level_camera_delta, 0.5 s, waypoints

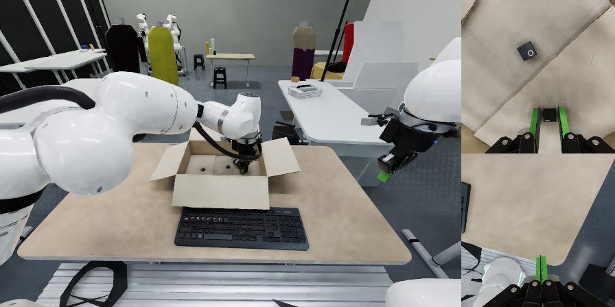R 452 361 366, 0 100 0, 94 0 34, 0. L 69 547 588, 0 100 0, 67 0 74, 25. Camera 574, 1 61 79, 100 -2 0

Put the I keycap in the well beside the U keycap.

R500500500500500500501 L501500501500501500475
